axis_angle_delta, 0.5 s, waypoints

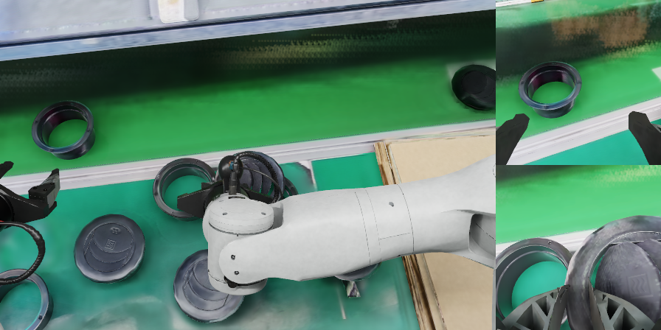R 429 -1 114, 66 6 -75, -9 -98 -16, 18. L 462 296 186, 78 -22 -59, -29 -96 -3, 82. Camera 102 -4 841, 44 -6 -90, -14 -99 0

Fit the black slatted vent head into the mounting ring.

right position: 3.1 9.9 1.3; rotation: 0.39 -0.70 0.60 7.7; gripper: 0.0
